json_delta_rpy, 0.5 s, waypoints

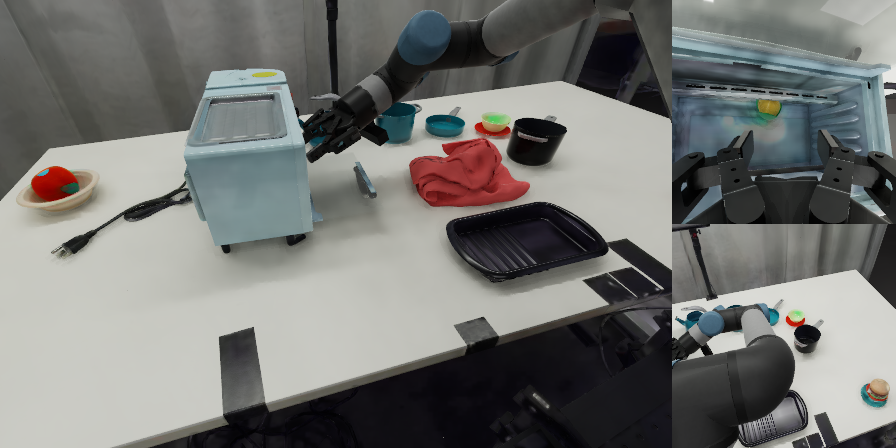R 721 205 127, -14 91 -38, -99 -15 1, 56. Camera 147 380 416, 72 -29 -63, -40 -92 -4

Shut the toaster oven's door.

{"arm": {"position": {"x": -0.7, "y": -6.8, "z": 8.4}, "rotation": {"roll": -0.6, "pitch": -0.5, "yaw": -0.8}, "grip": 0.65}}
